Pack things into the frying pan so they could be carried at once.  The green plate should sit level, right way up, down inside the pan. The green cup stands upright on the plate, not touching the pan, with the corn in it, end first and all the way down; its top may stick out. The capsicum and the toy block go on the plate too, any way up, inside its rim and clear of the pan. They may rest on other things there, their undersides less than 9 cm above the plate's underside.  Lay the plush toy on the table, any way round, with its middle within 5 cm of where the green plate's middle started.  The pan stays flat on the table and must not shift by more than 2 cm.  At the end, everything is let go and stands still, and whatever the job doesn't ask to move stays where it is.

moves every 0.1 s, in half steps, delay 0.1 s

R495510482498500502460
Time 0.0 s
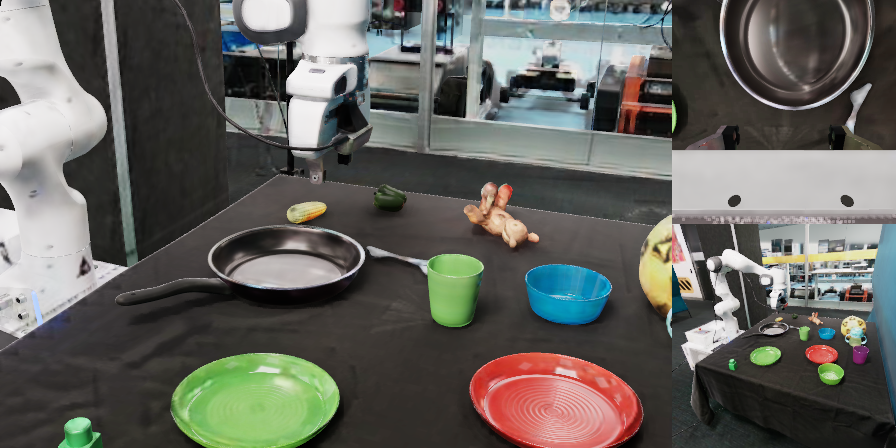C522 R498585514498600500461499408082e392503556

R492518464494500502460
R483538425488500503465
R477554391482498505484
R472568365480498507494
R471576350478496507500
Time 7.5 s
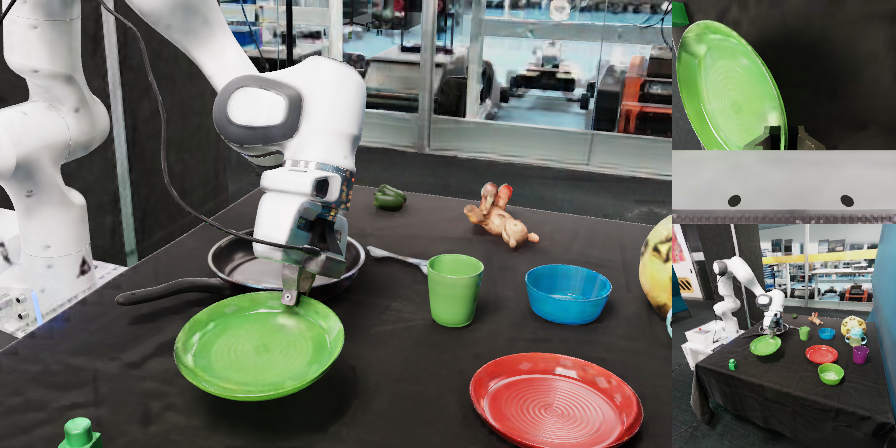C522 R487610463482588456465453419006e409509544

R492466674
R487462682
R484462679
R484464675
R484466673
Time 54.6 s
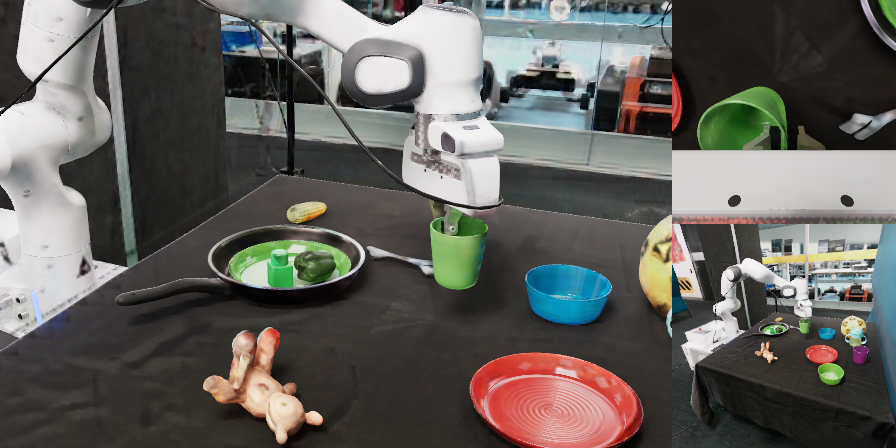C522 R537602501503600492536491407006e426518541

R498492502
hold
hold
hold
hold
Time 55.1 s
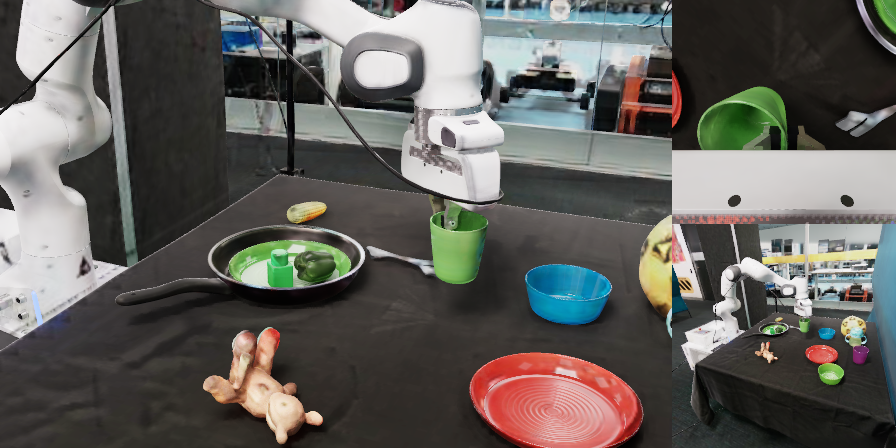C522 R537600501504600493537492408006e425517542

hold
R483498511500504500495
R465492524500508500495
R430480549500518500495
R399468569498526500495
R370458590496532500495
R351452603496536498495
R341452609496538498495
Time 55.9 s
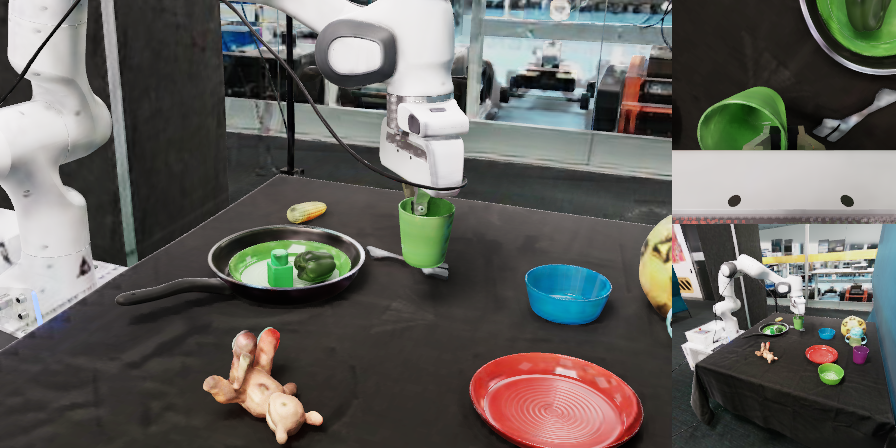C522 R525597510501600494528494404006e415511547

R337452608496538496495
R337458608496540496495
R337462606496542496495
R343476603496544496495
R349488601496544496495
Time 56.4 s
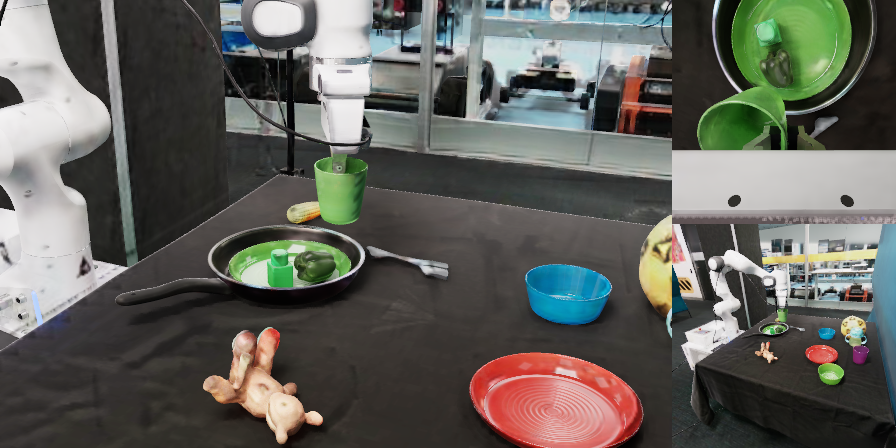C522 R498589529499600494506494400006e389503562

R384524575496536496495
R422552550496530496495
R459576524496520494495
R490590510498514494495
R504594506498508494495
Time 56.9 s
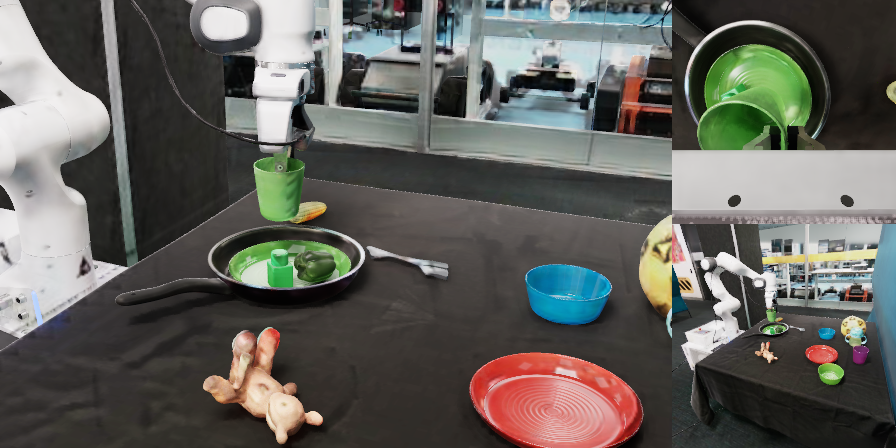C522 R479595540497600492490492401006e371504571

R512596505500508494495
R518584505500506496495
R520574505500506496495
R522558503498504496495
R522550503498504496495
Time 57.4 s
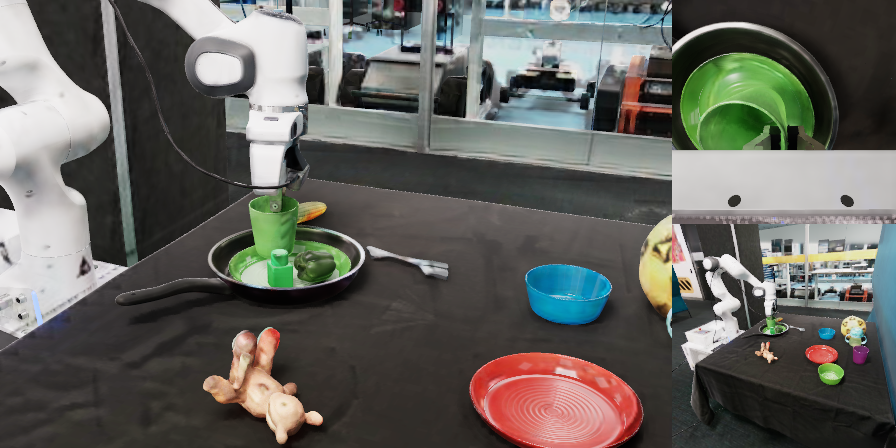C522 R477610541498600493488493401006e376503569

R520534501496504496495
R518522501496504496495
R518512499496504496495
R516508499494504496495
R516506499494504496495
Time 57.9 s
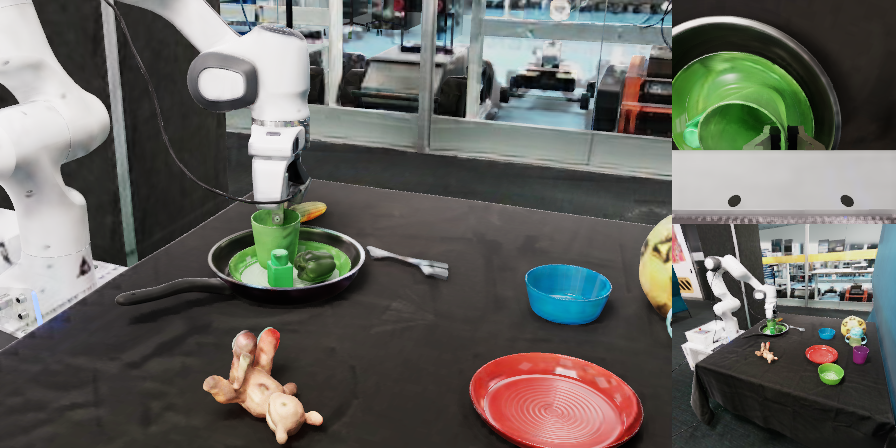C522 R478614541498600494488494401005e380503567

R516506499494504496495
R514508499
R510508498
R506506500
R504504502
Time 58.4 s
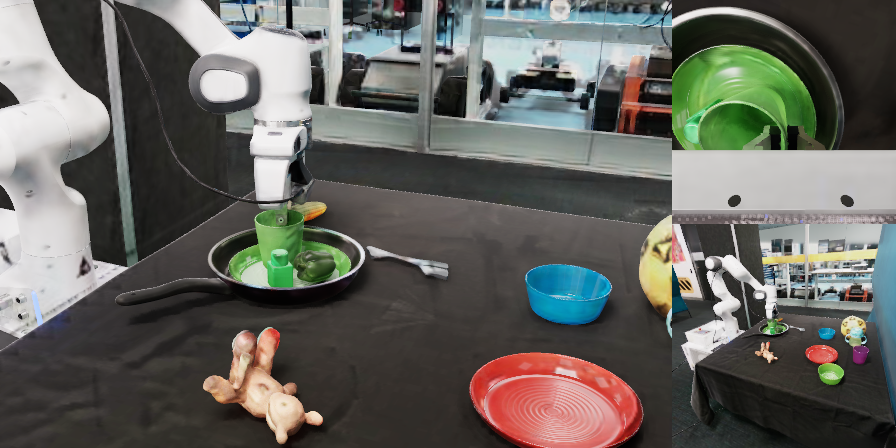C522 R479615541500600491486491401005e381503567

R502502502
R502502502
R502502502
R502502502
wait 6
R498502502502500502518
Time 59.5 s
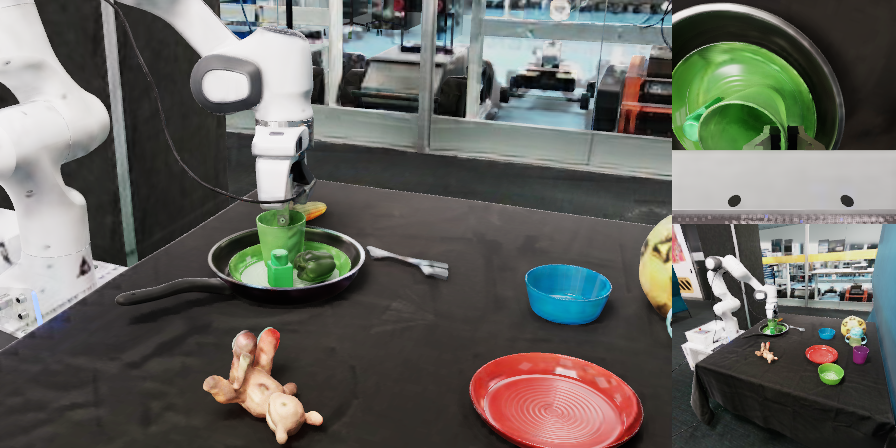C522 R480615541500600491486491401006e382503567

R498502502502500502518
R498500500502500500512
R500494496
R502486494
R502484496
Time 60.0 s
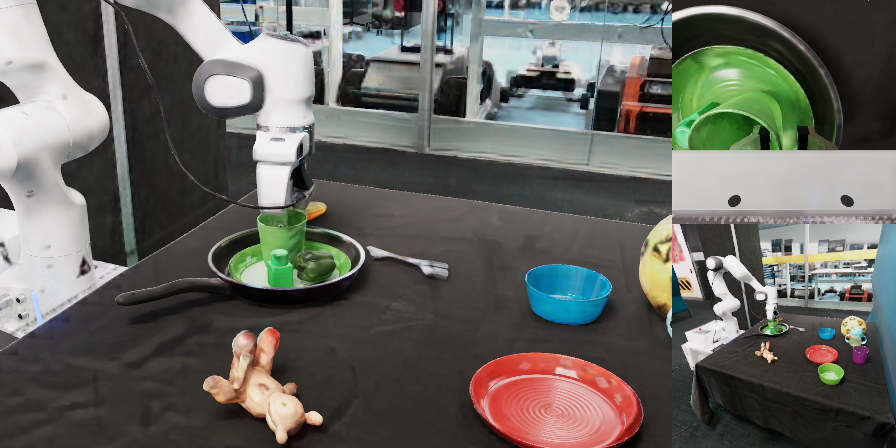C522 R480617542498600492486492401023e383503566

R500466498
R498450498
R494416504500494502529
R489386512502490506529
R495406558503464520515
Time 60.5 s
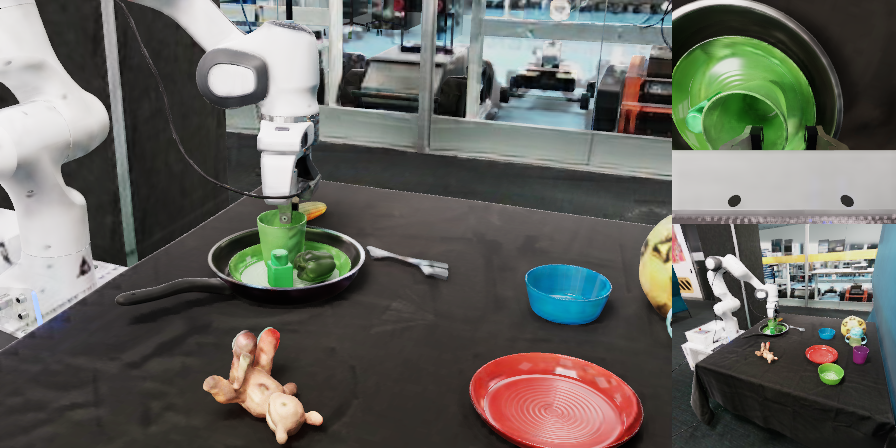C522 R482611541498600492486492401044e382503566

R501440600506440532500
R512486637506426542500
R521520653502422548500
R533542656496422552500
R543554650491420554500
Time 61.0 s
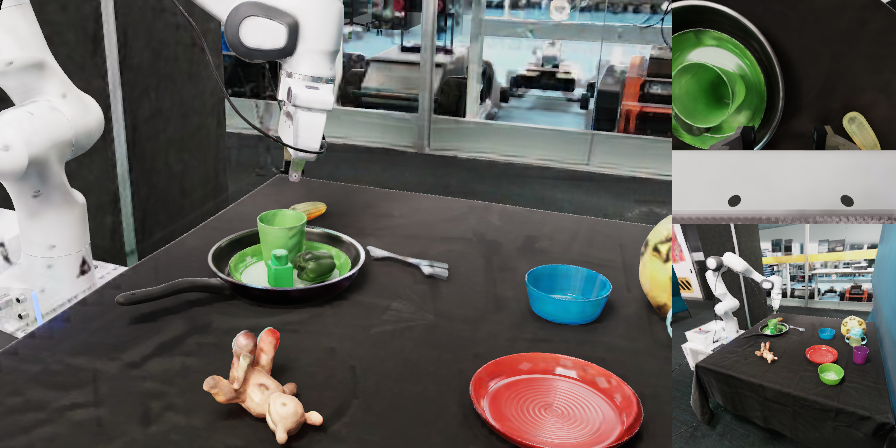C522 R482602561481597488523493403052e383503567

R547558642487422553500
R552558639484424551500
R547558616484432543500
R542556596484442537500
R529554555491462526500
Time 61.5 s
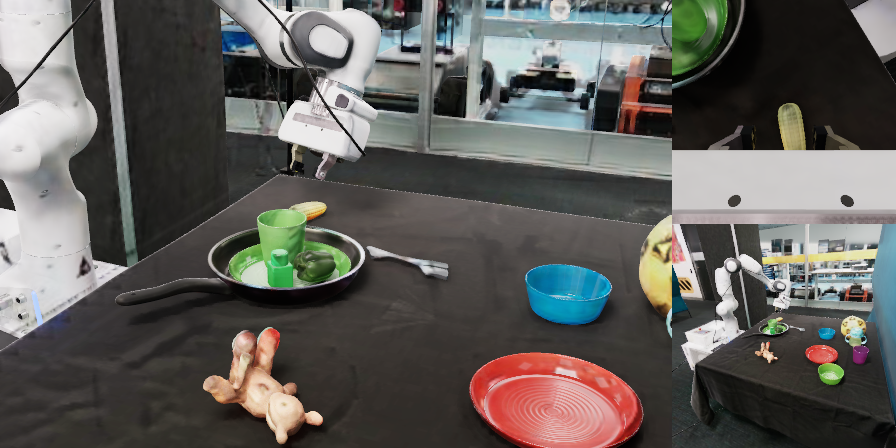C522 R487611588465587465566496425052e408507566

R521550525495478518500
R512530503500488510500
R506510494500492506500
R504496494500494504500
R504490494500494502500
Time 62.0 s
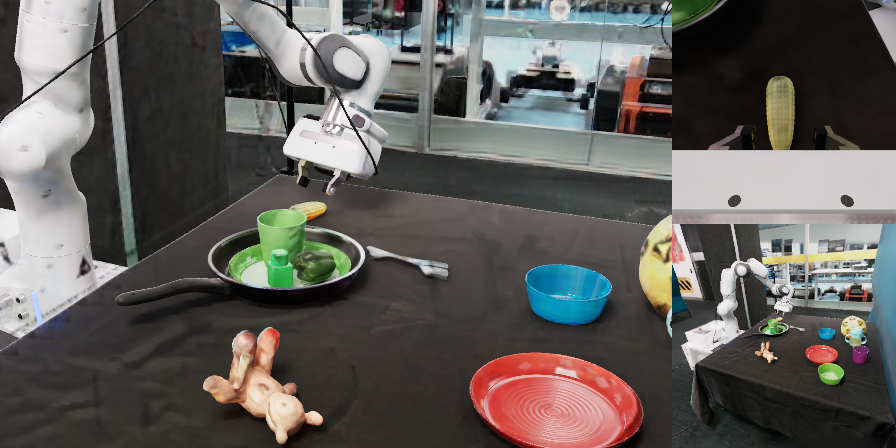C522 R490620594462583459573500432052e421512567

R502492494500494502500
R500494496500494502500
R498496496
R498496498
hold
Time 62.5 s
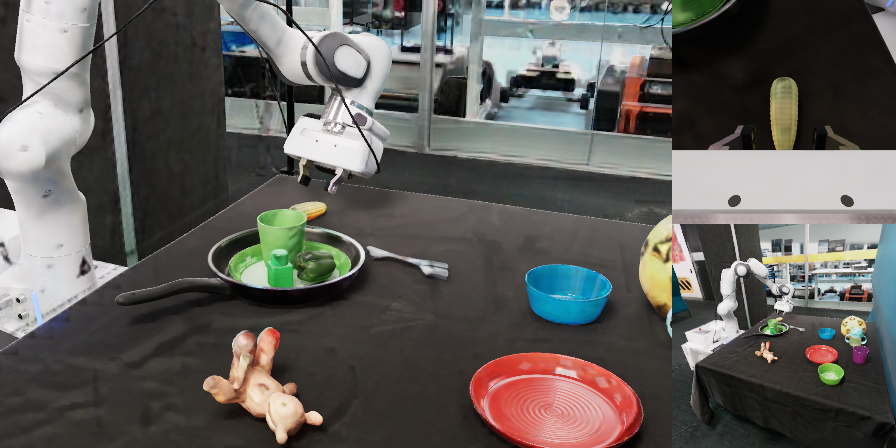C522 R491619593462582458575500434052e421512567

hold
hold
hold
R498518500
R498536500
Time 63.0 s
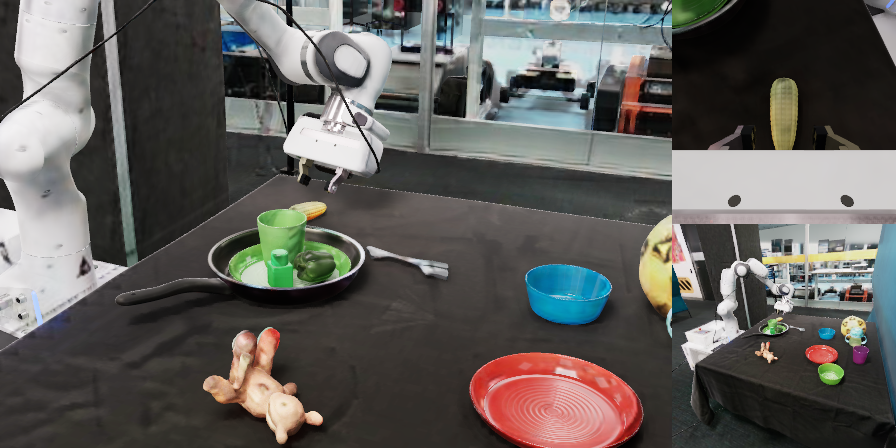C522 R491619593462582457575500434052e421513567

R498552500
R498566502
R500570504
R502566504
R502550502
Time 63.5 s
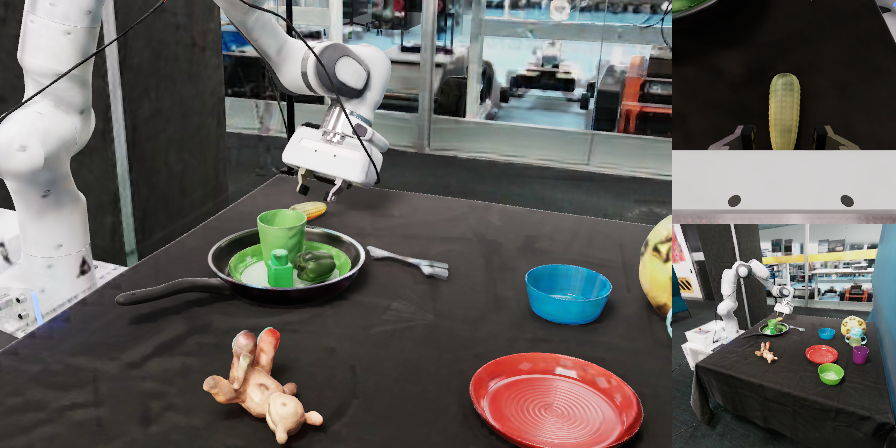C522 R490624593462582456577502436052e424514567

R502536502500506496500
R502524502500506496460
R504520502498506494460
R504518502498506494464
R502518502498506494479
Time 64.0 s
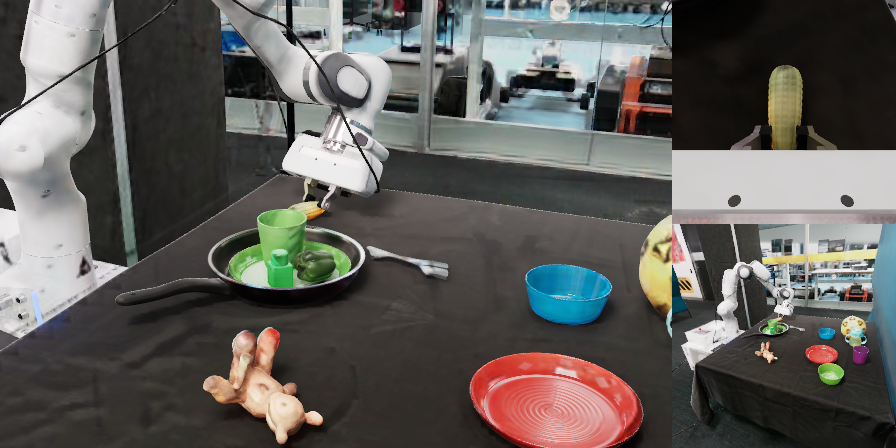C522 R490628593461581457577502436020e426515566

R502520502500504496482
R502518502500504496482
R502518502500502496482
R502496502
R502472502
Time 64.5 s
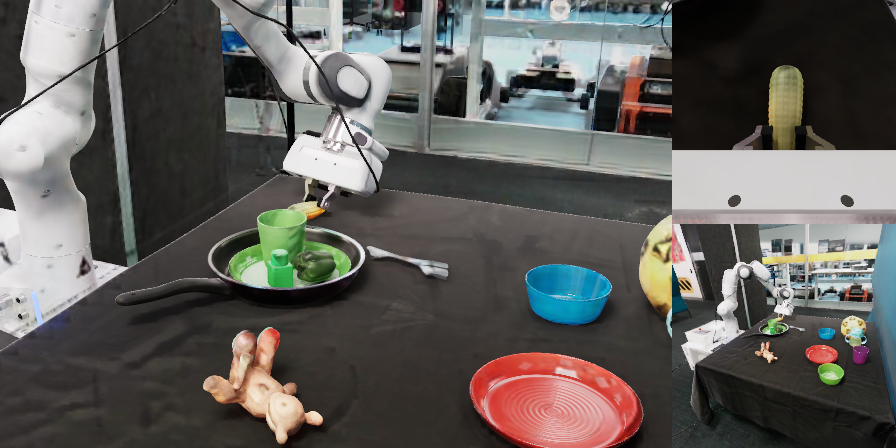C522 R490627593461581457576501435019e426515566

R502434502
R500396502500502498483
R494388500500502500485
R488392503504500502485
R482424507506500502485
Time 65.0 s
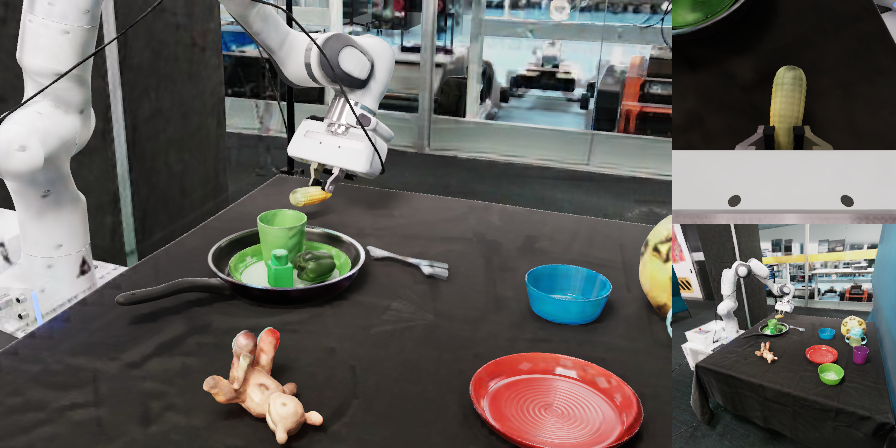C522 R493618592463582455575498434016e422513567

R480454509506500504490
R479476511506500506490
R480486509506500508490
R480488509506500508490
R480488509506500508490
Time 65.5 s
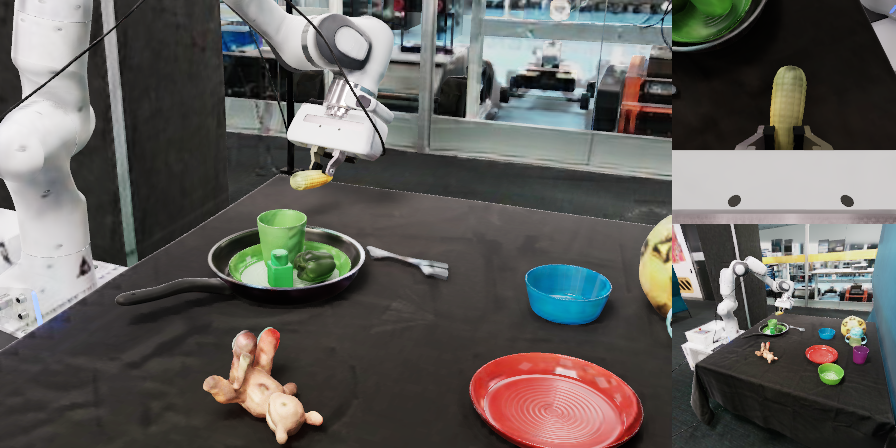C522 R493611592464582455575497434016e418511567

R484488509504500504490
R490488506
R494488504
R496492500
R496496500
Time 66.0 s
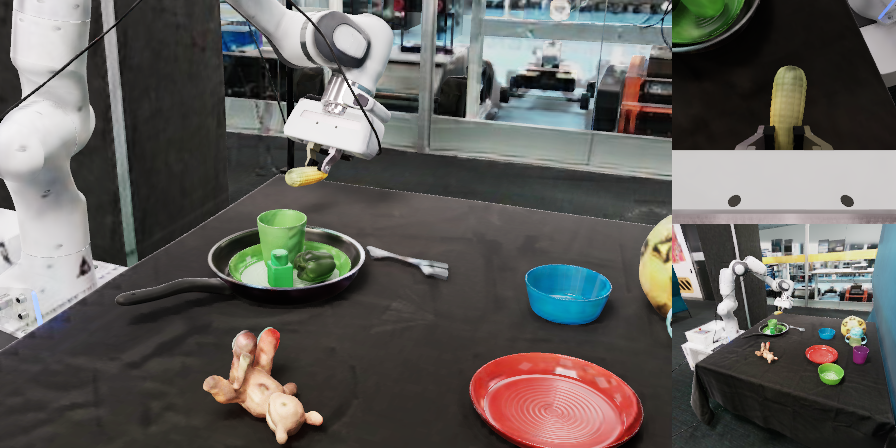C522 R491610593462582457575500434016e417511567

hold
R498504498
R498504498
R500504498
hold
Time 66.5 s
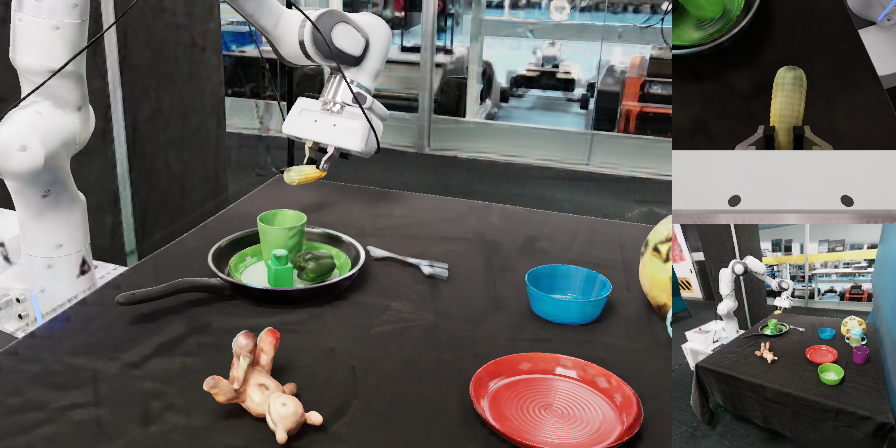C522 R490610593462582457575500434016e416510567

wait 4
R502486492508496494490
R503472486515490489490
R496456458531480477490
R485442431544470466490
R473432391558462457490
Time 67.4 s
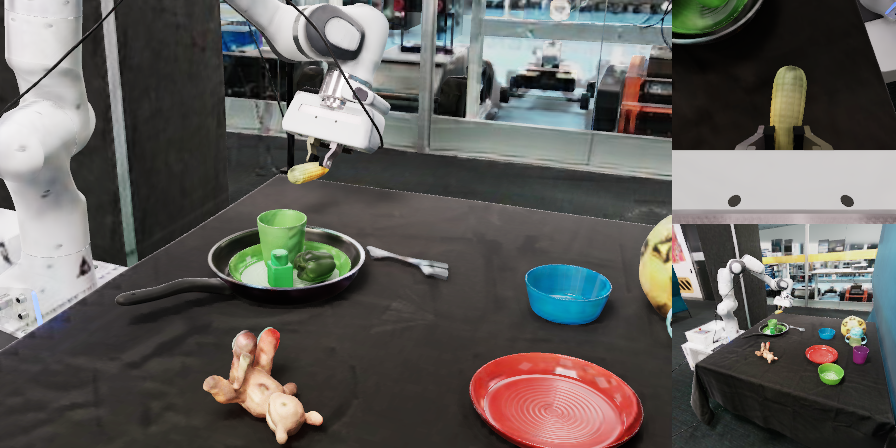C522 R492607592469588464579503439015e409508567

R460428362566456453490
R451432350570456455490
R455454386550468466490
R461462394551468470490
R477482439535474480490
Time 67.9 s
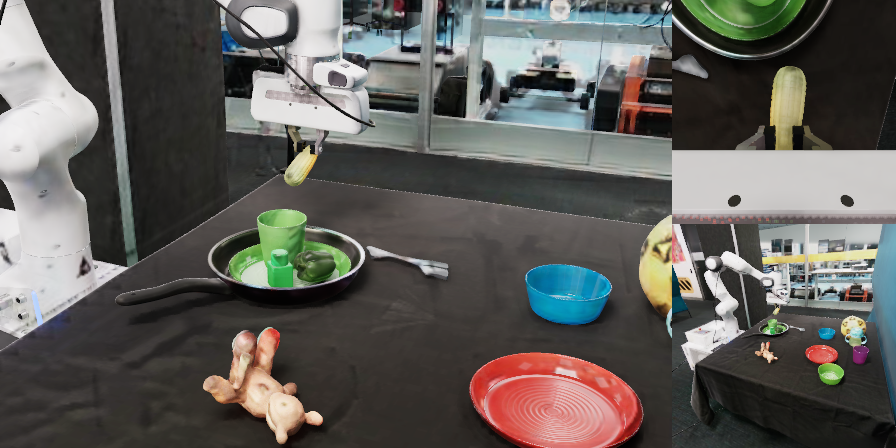C522 R487594569498600502593503462015e377503565

R483478425549468482490
R482470407563460481490
R477464387579454486490
R474458373587450488490
R483468385586452494490
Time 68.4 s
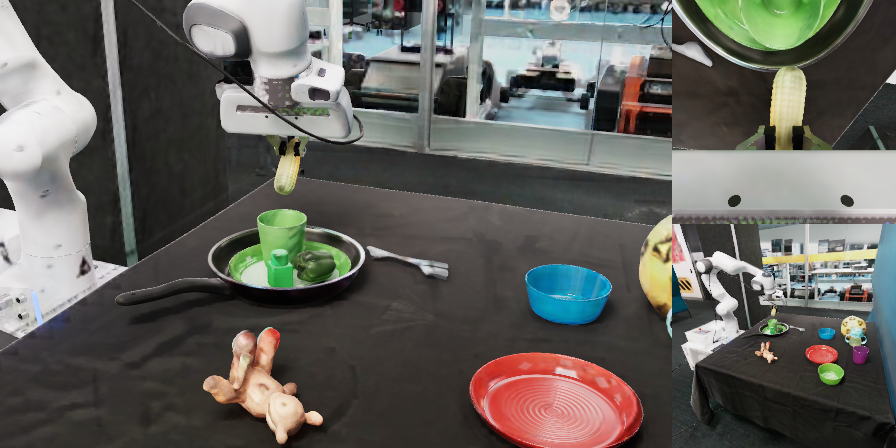C522 R480589550506590542599500486015e370504558

R501486398582452500490
R523534433556462507490
R540576460531472511490
R543604484511480515490
R536608498503486514490
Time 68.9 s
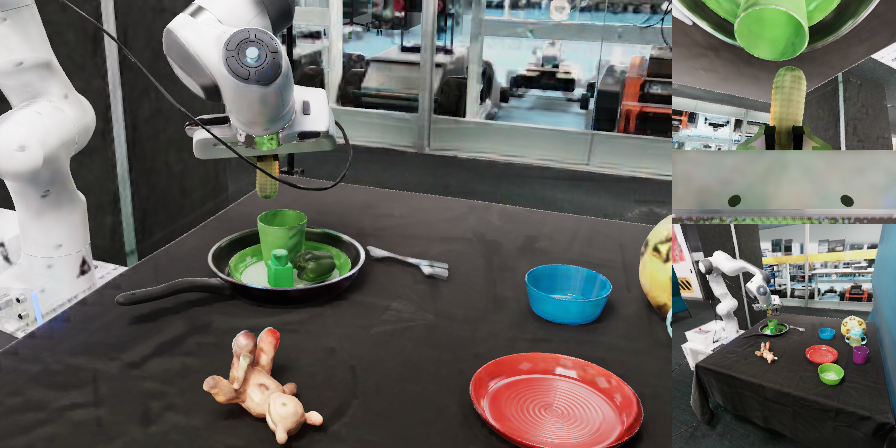C522 R475588534497564577600495507015e383503550

R526590499501492512490
R522572493500496508490
R518558491
R516552491
R514540491
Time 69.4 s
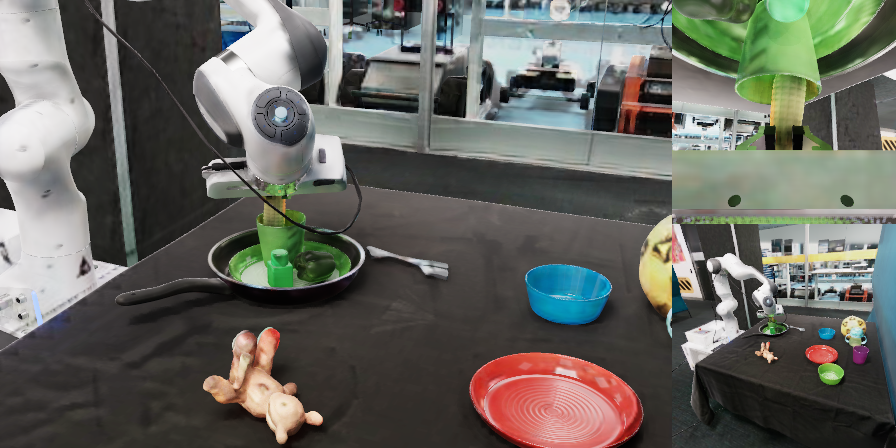C522 R477602535492562578599498512014e397504549

R512532493
R512524493
R512522495
R512520495
R512520495
R512518495
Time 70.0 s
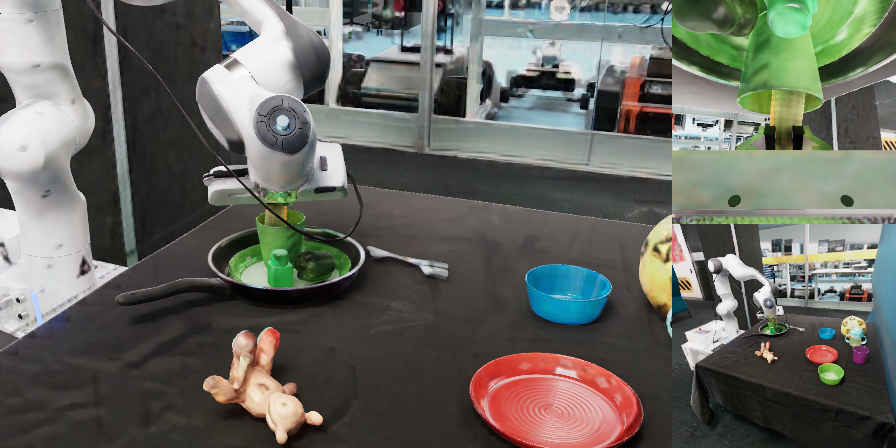C522 R477604535492562578599499512014e399505548

R512514495
R510508496
R508502498
R502498500
R500494502
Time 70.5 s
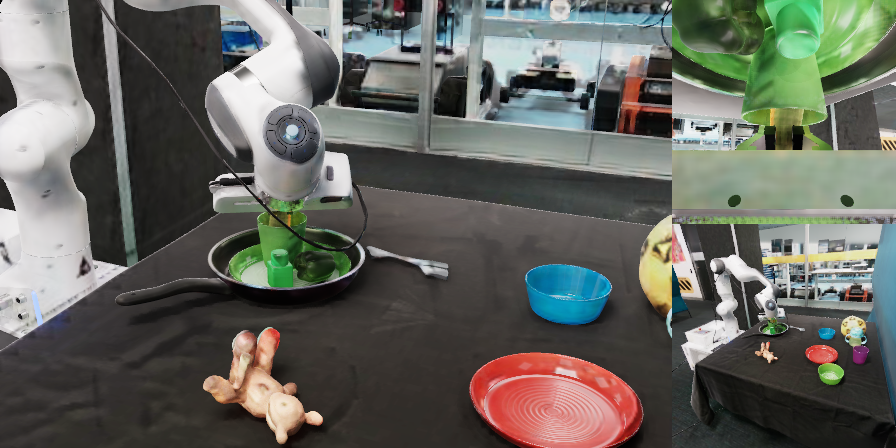C522 R479607534490562577599501512014e403506548

R496492502
R496494502
R494494502
R494494502
R494494502
R494494502
R494494502
R496494500
R496496500
R496496500
R496496500500500498521
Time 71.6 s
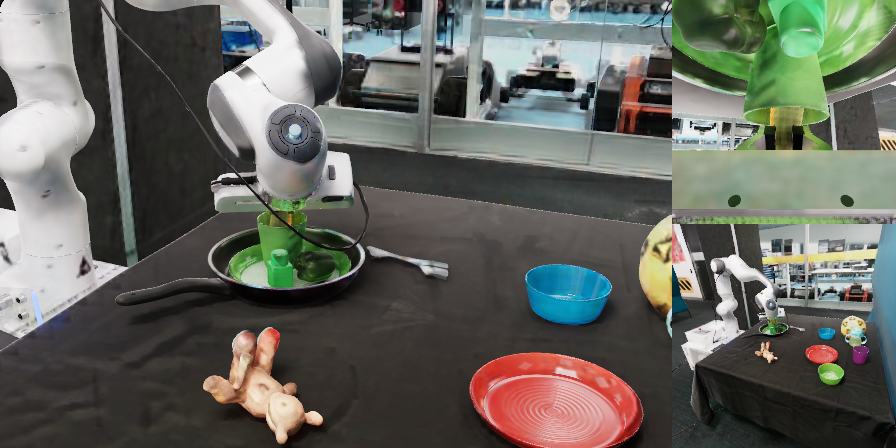C522 R479607534490562578599501513014e403506548

R496496500500500498521
R496498500500500500514
R496500500
R496502502
R496504502
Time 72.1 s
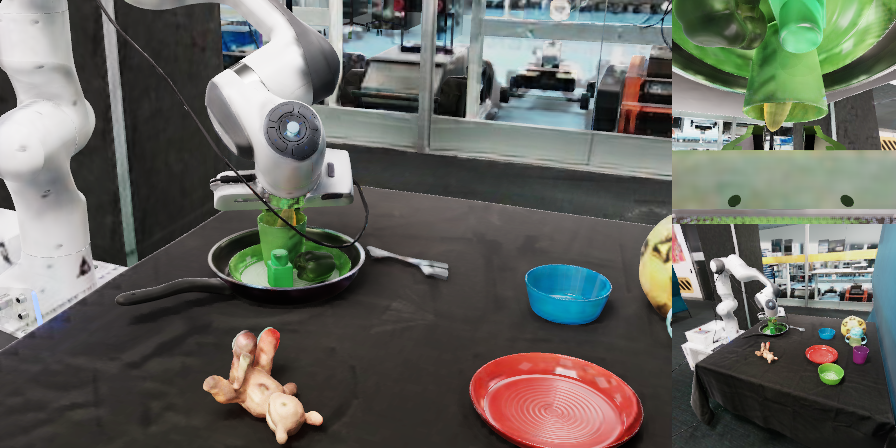C522 R479606534490562578599500512034e402506548

R498480502
R498454500
R500414498484500497500
R500380496468502498500
R500370494444502495500
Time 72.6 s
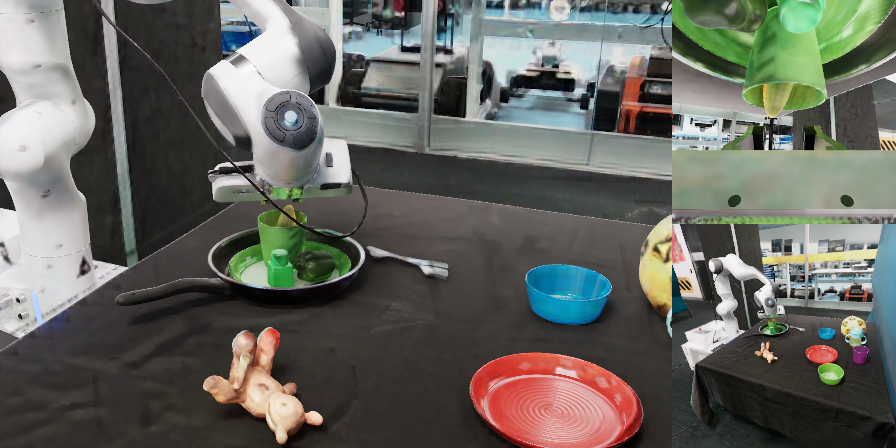C522 R479600534490563577599499513034e397505549

R500370494424502492500
R502400498428502491500
R502430502442504491500
R500470500464504496500
R502500494478504501500
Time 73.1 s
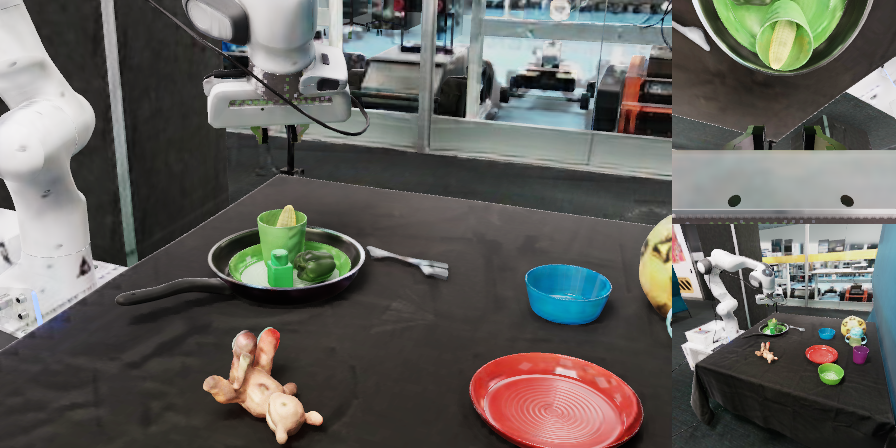C522 R479579534494587550599499514034e376503553

R505514488488504503500
R509516488490504504500
R511514488490504504500
R511510488490504504500
R510508492492502504500
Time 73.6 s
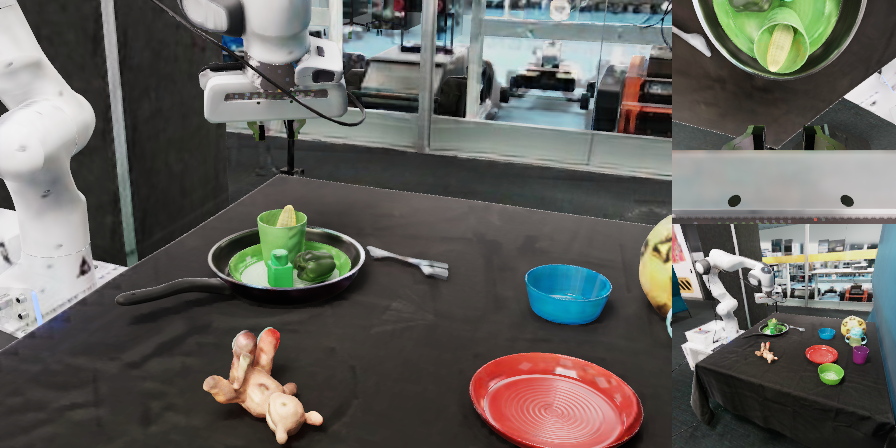C522 R478578534495589545599499513034e372503554

R510506496
R508506498
R508506498
R506504496
R504502496
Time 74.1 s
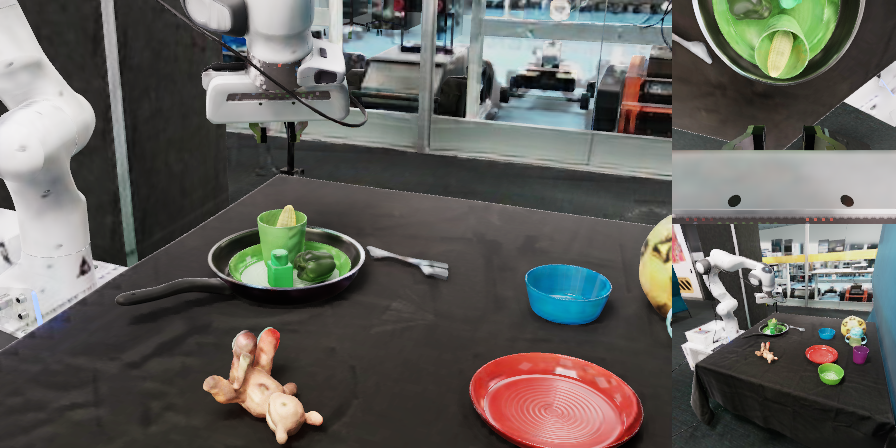C522 R478579534494590543599500512034e373503554

R504498498
R504494498
R502494498
R500496500
hold
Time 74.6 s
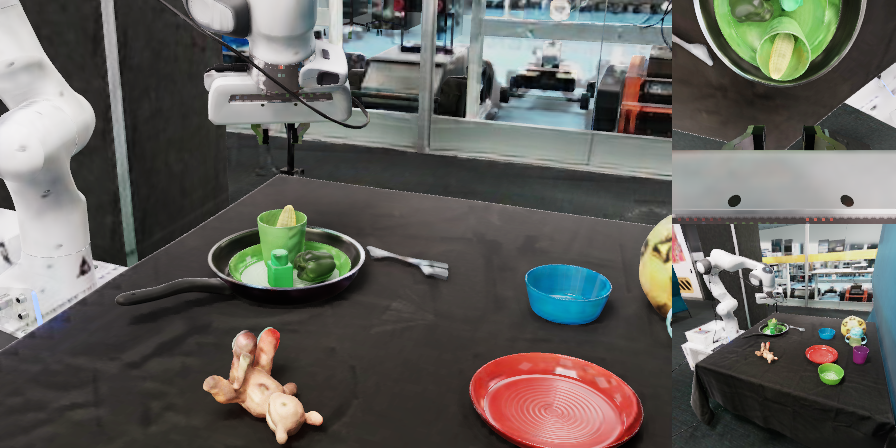C522 R479580533494590543599501512034e374503554

hold
hold
hold
hold
hold
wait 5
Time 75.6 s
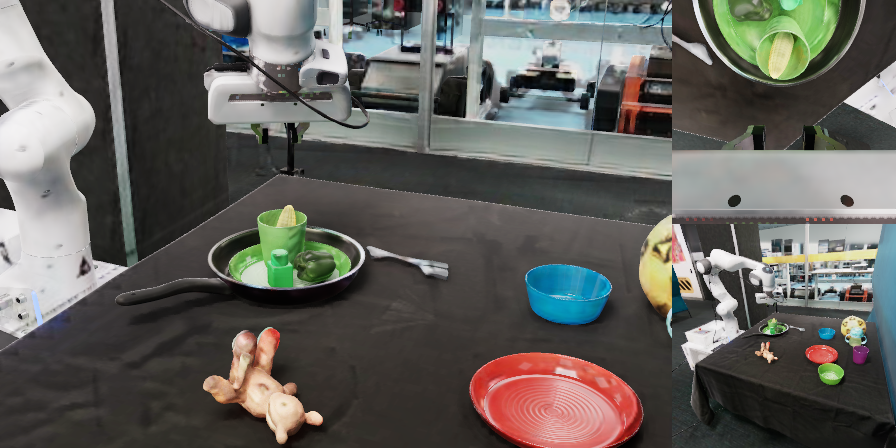C522 R479580533494590543599501512034e374503554

hold
hold
hold
hold
hold
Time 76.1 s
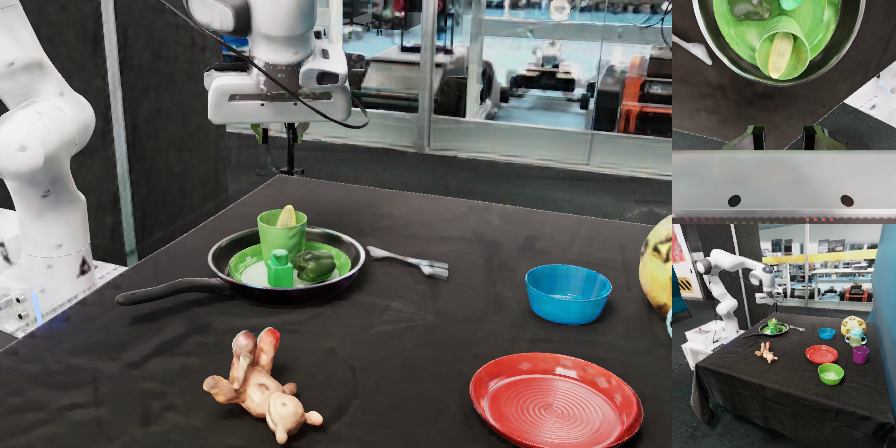C522 R479580533494590543599501512034e374503554

done
